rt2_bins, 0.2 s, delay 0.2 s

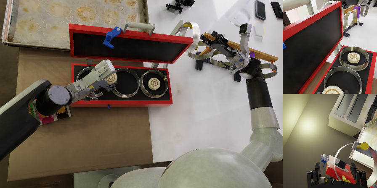R 569 -302 306, 45 87 19, 42 -2 -91, 69. L 436 88 182, 49 -72 -50, -86 -50 -12, 54. Camera 153 203 864, 29 -31 -91, -11 -95 29

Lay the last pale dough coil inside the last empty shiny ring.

0 128 128 128 128 128 128 2 130 115 123 129 136 129 77
